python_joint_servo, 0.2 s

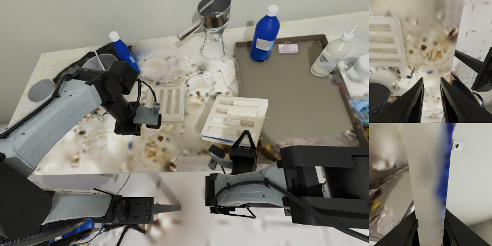R joints 87 115 55 -82 76 39, 184 -113 168, 95 -29 -15, 21 18 96, 24. L joints -16 89 68 -71 0 74, 245 231 173, -2 1 -100, -100 3 2, 32. Camera -2 4 695, 43 12 -90, -4 -99 -15
right.servo_j([1.516, 2.001, 0.962, -1.434, 1.322, 0.674])
right.gripper.move(0.024)
left.servo_j([-0.272, 1.546, 1.189, -1.238, -0.001, 1.283])
left.gripper.move(0.032)

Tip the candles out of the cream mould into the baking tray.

right.servo_j([1.430, 1.909, 0.948, -1.446, 1.382, 0.527])
right.gripper.move(0.000)
left.servo_j([-0.268, 1.528, 1.208, -1.259, -0.006, 1.298])
